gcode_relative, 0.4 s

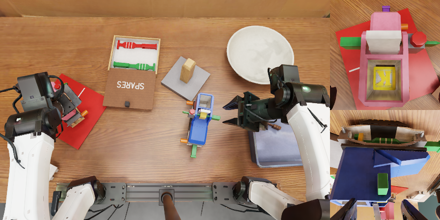R 237 -176 188, 10 58 -81, -99 17 -1, 44. L 268 358 193, 43 37 -82, 66 -75 1, 94. Camera 55 23 816, 30 -1 -95, 0 -100 1

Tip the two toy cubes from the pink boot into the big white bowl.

T1 G91 G1 X0.0 Y0.0 Z0.0 A0.0 B0.0 C0.0 S44.1
T2 G91 G1 X1.5 Y1.3 Z-4.5 A0.0 B0.0 C0.0 S95.1
